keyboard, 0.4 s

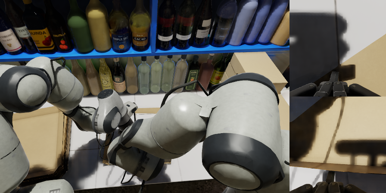R -47 915 348, -27 96 7, 96 27 2, 0. L -54 946 504, 32 95 -5, 95 -32 3, 0. Camera 962, 0 77 64, 100 0 0

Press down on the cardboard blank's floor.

R> d15 r25 w71 k2 q1 j7 L> d2 r44 w6 x1
